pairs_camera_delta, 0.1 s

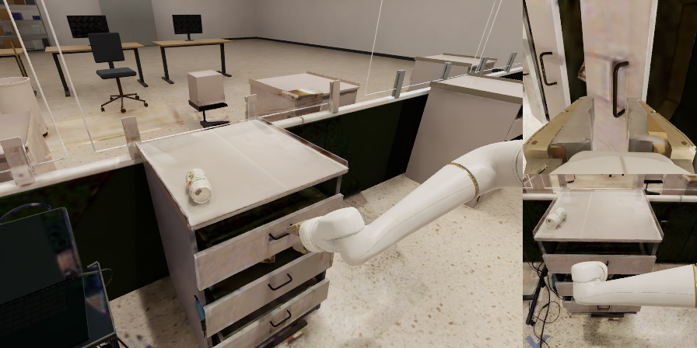R 103 191 860, -41 22 88, -34 -94 8, 32. Camera 1244, 0 -86 -50

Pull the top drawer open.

position x=-11 y=-1 z=+20 rotation rx=-0.4 ry=+0.2 rz=-0.2 grip=+1
